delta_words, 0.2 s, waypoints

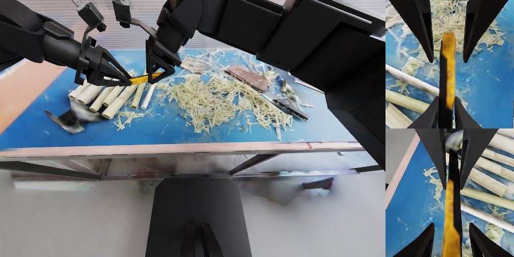R -120 189 287, -63 75 -19, -30 -1 95, 43. L -185 191 269, 66 73 20, 28 0 -96, 19. Base. Camera 305, -1 86 50, 100 1 0

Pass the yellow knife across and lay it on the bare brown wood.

R right 6 up 13 near 4 tipnear 1 ccw 1 open 1 L right 0 close 19 B500500500
